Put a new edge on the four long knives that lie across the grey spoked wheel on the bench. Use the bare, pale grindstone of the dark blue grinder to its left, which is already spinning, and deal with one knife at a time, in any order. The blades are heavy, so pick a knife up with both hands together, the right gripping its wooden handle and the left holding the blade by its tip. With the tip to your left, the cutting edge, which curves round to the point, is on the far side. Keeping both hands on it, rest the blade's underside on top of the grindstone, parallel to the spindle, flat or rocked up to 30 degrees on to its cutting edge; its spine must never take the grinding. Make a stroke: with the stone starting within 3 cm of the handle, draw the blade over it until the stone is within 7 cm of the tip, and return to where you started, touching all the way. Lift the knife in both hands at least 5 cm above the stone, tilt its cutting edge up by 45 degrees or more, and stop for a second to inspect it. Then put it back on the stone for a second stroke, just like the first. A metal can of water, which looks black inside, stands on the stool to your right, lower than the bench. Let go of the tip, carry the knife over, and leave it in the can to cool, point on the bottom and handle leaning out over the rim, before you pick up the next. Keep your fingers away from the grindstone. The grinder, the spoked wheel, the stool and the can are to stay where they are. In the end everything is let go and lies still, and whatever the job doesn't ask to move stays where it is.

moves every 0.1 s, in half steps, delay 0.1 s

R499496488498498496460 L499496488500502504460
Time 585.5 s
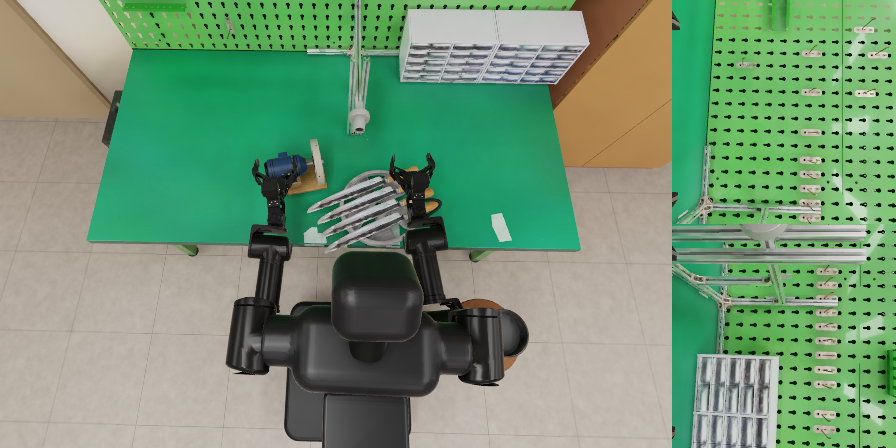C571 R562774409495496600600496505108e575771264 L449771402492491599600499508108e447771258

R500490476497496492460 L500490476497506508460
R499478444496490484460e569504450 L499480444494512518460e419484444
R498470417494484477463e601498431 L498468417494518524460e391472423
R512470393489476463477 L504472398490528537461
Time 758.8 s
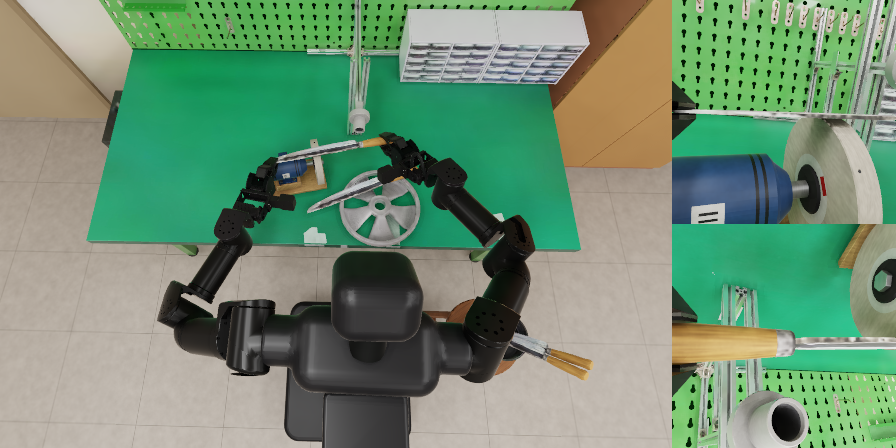C571 R537779421446541574491410543030e608734305 L446778400528524593507596474002e405748266

R429508481500496502490 L437502484
R438506480 L443504489
R440506480 L447502489
R432508480498498502490 L439500486498500502498
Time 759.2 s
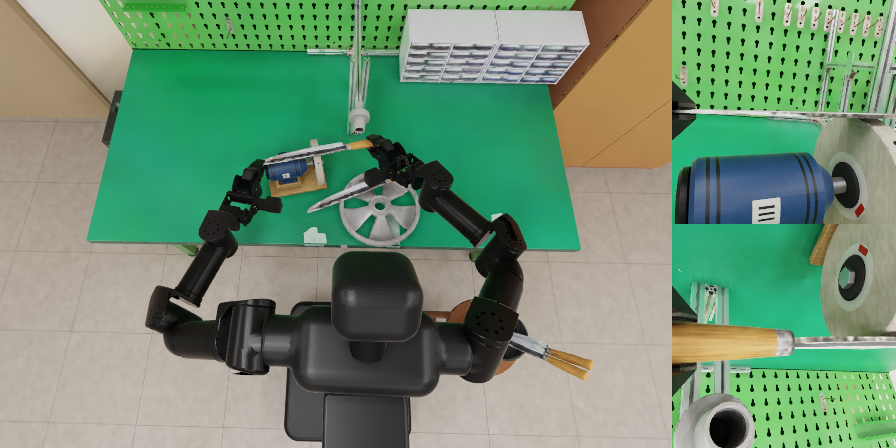C571 R527779420446540574491410542030e604736306 L437778398528524593506596474003e400744263

R438508480 L447502491
R444508481 L453502492
R449508483 L459502490500500502498
R442508480 L451502489
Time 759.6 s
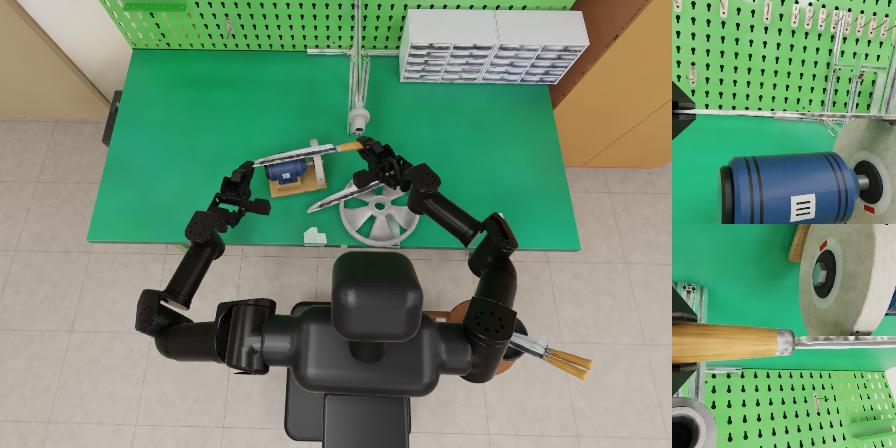C571 R517779418446539574492410542030e600738307 L427777396528524593505596473003e397740261

R459508484e480516498 L471502493
R467508485e484514497 L478502496
R471510485498498502490 L480500496
R469508485 L476500496
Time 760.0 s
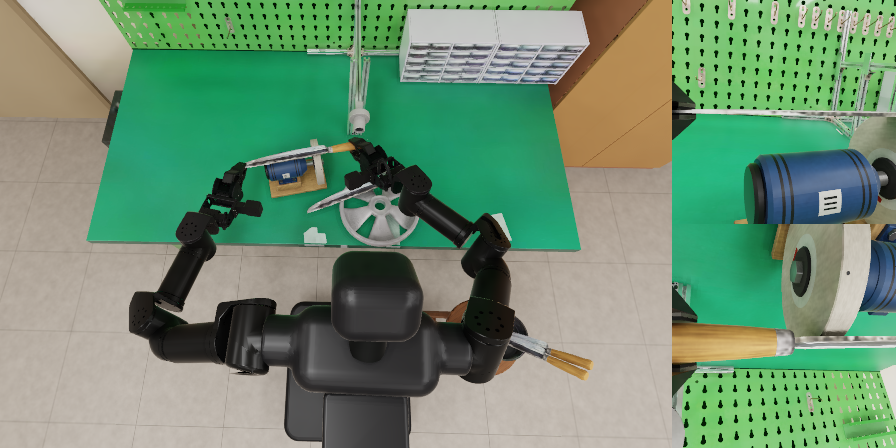C571 R512779417445539574492410542030e596739307 L422777395527525593504596473002e395737260

R471508485 L480500494
R475508488 L486502497498498502498
R477508488 L486502497
R477508488 L486500497
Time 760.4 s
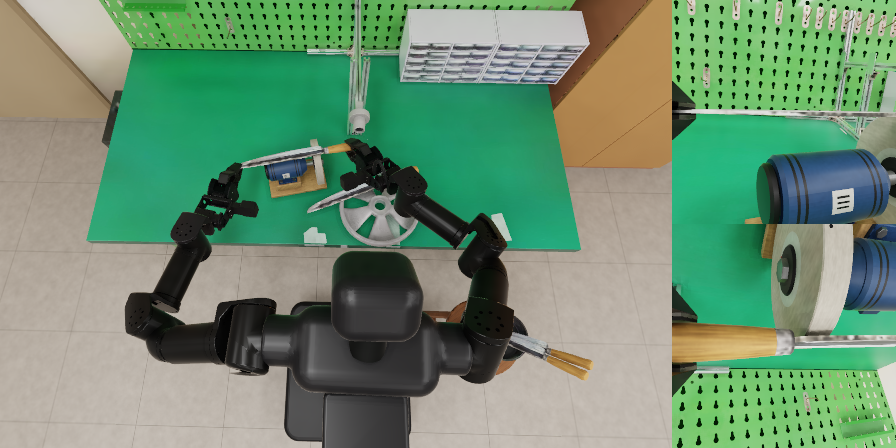C571 R509779416445539574493410542030e595740307 L419777395527525593504596473003e394736260

R479508488 L486500497
R485510489 L492502497
R489508489
R491508491
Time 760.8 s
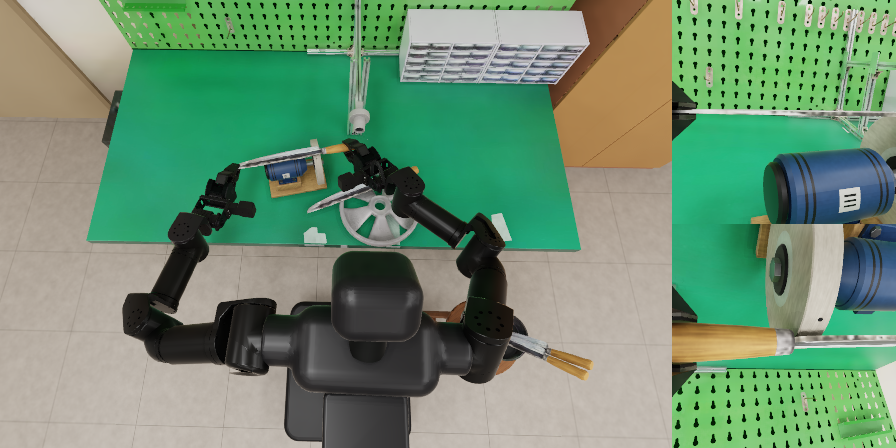C571 R508779416445539574493410542030e594740307 L418777394527526593504596473003e393735259

R493510491
R493510491 L500500500
R495508491 L502500500
R495508491
R495510491
R495510491
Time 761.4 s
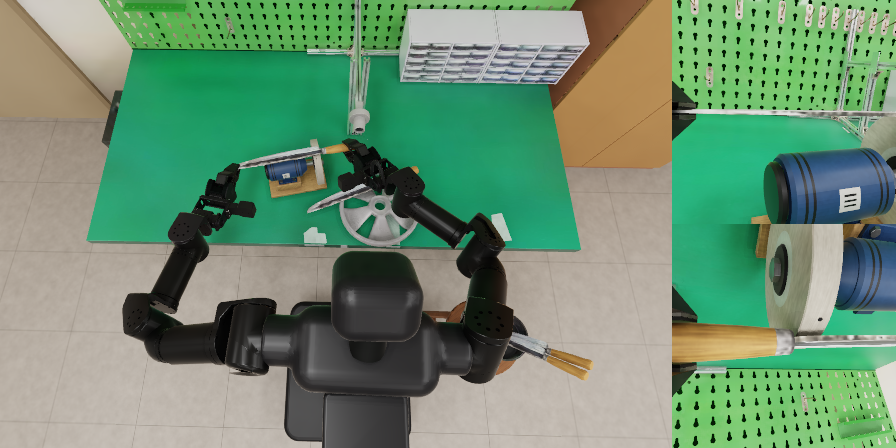C571 R508779416445539574493410542030e594740307 L417777394526526593504596472003e393735259

R495510491
R495510491
R495510491
R495510491
R495510491
R497494488500498502490 L502486496504500500498
R500480484502498502490 L503472492506500501498
R505450464518498504490 L507444471520502504498
R509426447532500505490 L510422453531502507498
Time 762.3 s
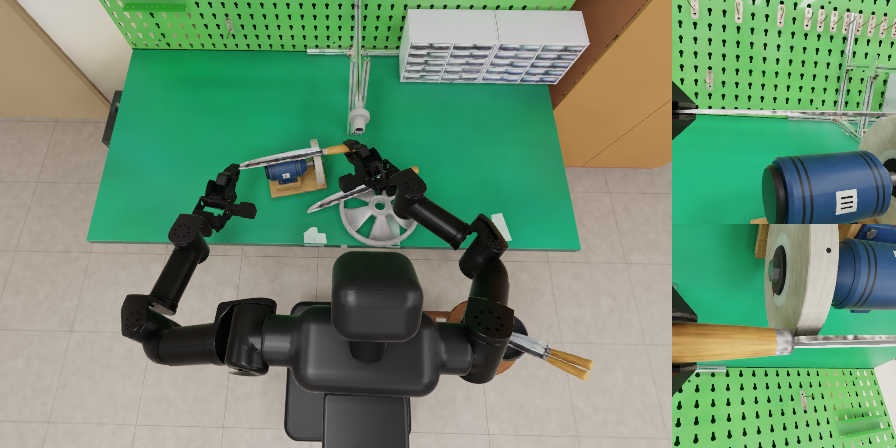C571 R509774413444534576494407537030e599740304 L418771392526519595503598479002e393734256

R551432432528502499490 L553450451530506501498
R591440430525506492490 L590478460525508492498
R618444437521508488490 L619496473522510484498
R624448441517508486490 L624502484520512482498
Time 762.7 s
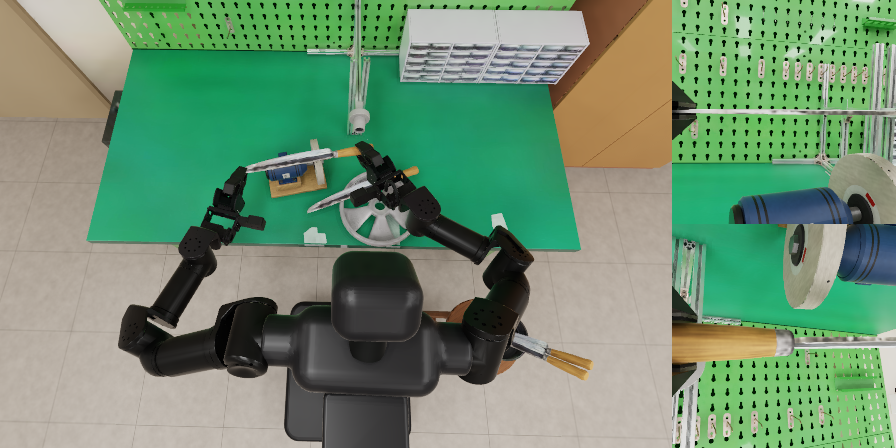C571 R524760401449521583492402519030e616739294 L433765384530500595505600498002e395737250

R628448446516510483490 L631506492516512481498
R627448448516510481490 L633508494516512481498
R626450444514510481490 L637510491514512479528
R626454440512510481490e575434409 L638512489512512479528
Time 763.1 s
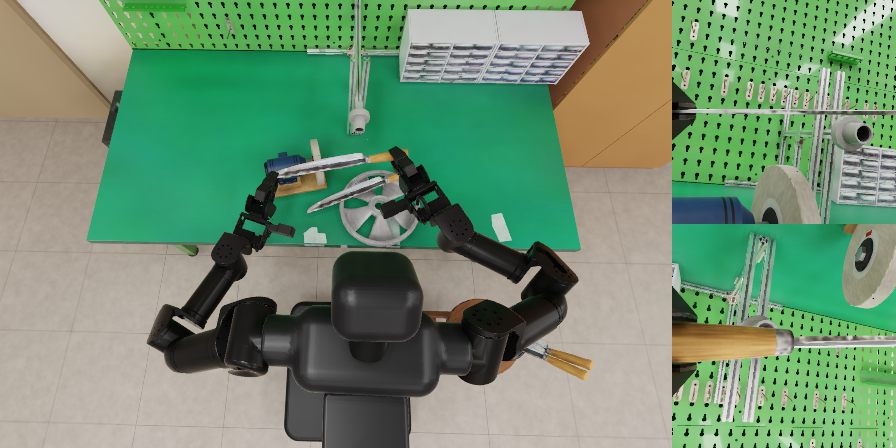C571 R549750390457517589481402510030e634728279 L460767381538486592517598508007e405750252

R625458429510512481490e569422402 L619520475510512481522
R628462424508514481490 L598530463508510481507
R619470413506512480490 L570546444505510484500
R619474407506512482490 L555556431503510484500
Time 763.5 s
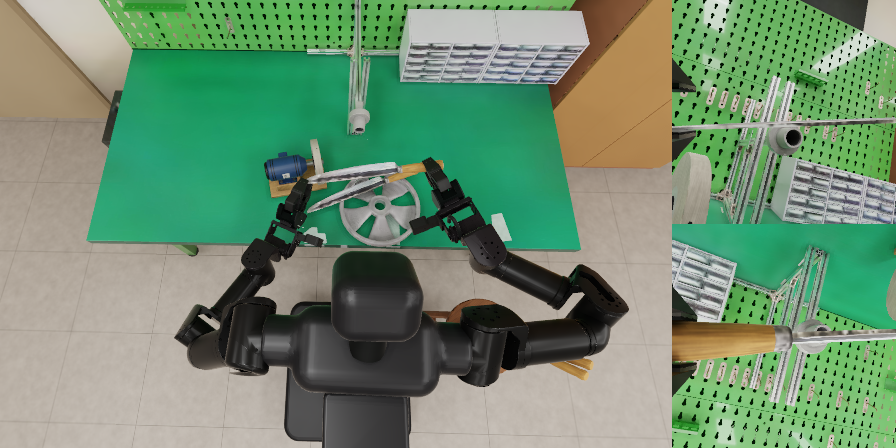C571 R573742375466516593470405505030e645709260 L481772373543474586532594513029e415759251

R614480400503512484490 L526560436492500495500
R608486396501512484490 L513556445482490504500
R603488389500512484490 L494548455477484510500
R603490387498514484490 L488550461473484510500
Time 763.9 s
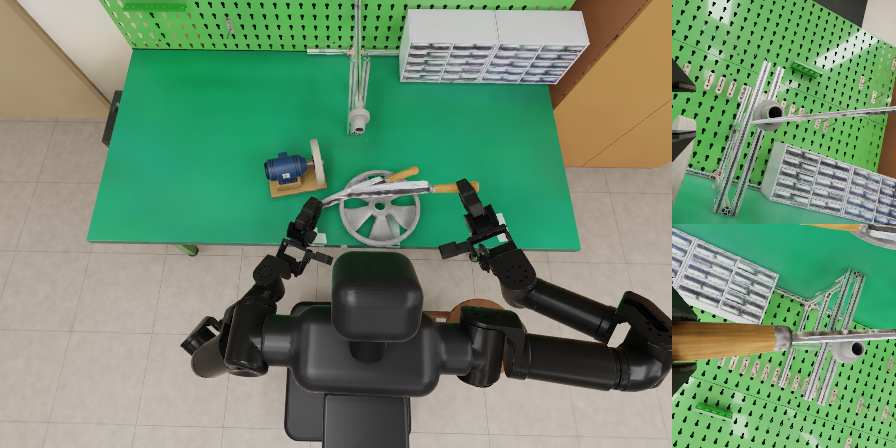C571 R593738355474515595462408504030e645682242 L485782362539483590530595505029e419760244

R601492385497514486490 L477548472471482509500
R597494383497514488490 L472544481473482512500
R596496380497514488490 L469542487473482512500
R596498378497514490490 L467544489473482510500
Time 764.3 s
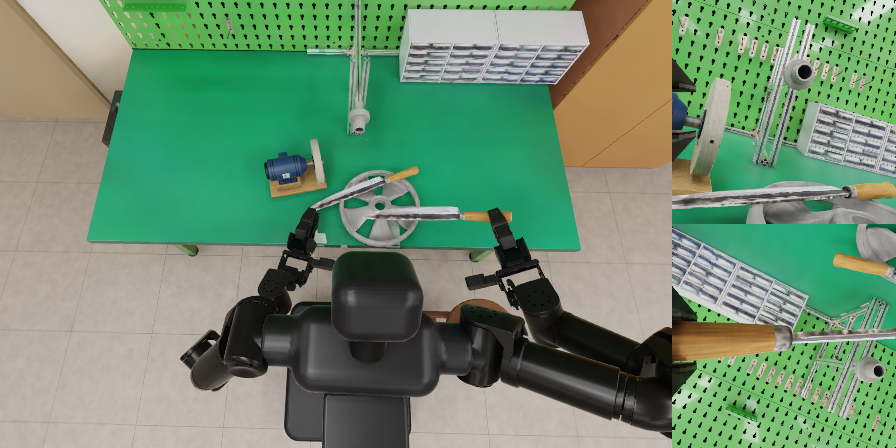C571 R611735331482517597455411507030e634659228 L481792358528505596523597488029e420760236

R594502376495514489490 L469550489475482510500
R594502374495514489490 L471558491475482512500
R592502372495514489490 L481558492479486508500
R590502372495516489490 L486554497486490505500
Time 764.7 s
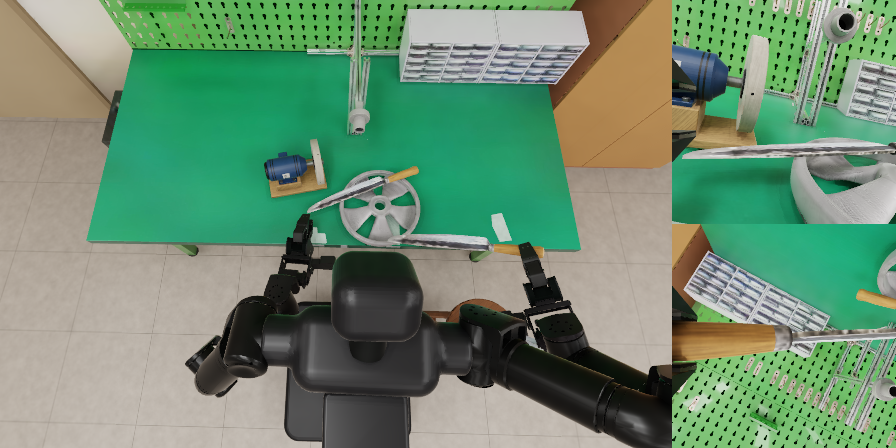C571 R628735307491518598451413512030e622646221 L476803356517523596519595474029e424761234

R588504372493516489490e468474497 L490540501492494503500
R586504372493516487490e480484498 L492526501496496504500
R584504371493516487490 L494512501
R583504369493516487490 L494506501
